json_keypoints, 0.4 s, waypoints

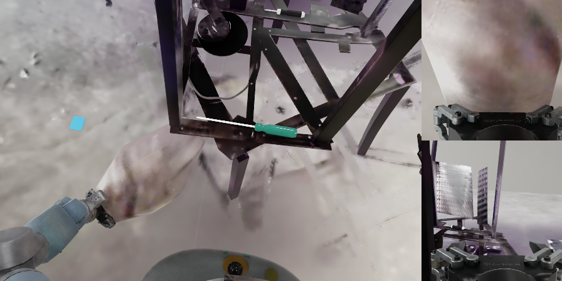R 421 -327 742, 94 26 -23, 27 -96 1, 104. L 268 451 40, 24 -7 -97, -70 -71 -12, 102. Camera 120 59 1384, 32 5 -95, 16 -99 0
{"right": {"points": [308.8, -358.9, 769.5, 404.2, -267.7, 741.1, 438.1, -386.6, 742.3]}, "left": {"points": [239.0, 458.8, 156.6, 225.5, 407.9, 32.8, 310.0, 493.9, 47.9]}}

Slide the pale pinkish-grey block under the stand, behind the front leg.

{"left": {"points": [260.3, 410.9, 169.5, 259.2, 358.9, 48.2, 331.1, 441.2, 62.3]}}
